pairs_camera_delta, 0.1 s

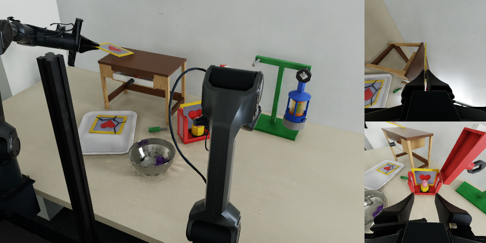R 90 -13 1067, -30 1 95, 94 -18 30, 49. L -307 -266 1243, 81 3 59, 30 -88 -37, 4. Camera 706, 0 -84 -54

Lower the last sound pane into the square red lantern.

R: grip=+1 | L: position x=+0 y=-8 z=-7 rotation rx=+0.1 ry=+0.1 rz=+0.3 grip=-4
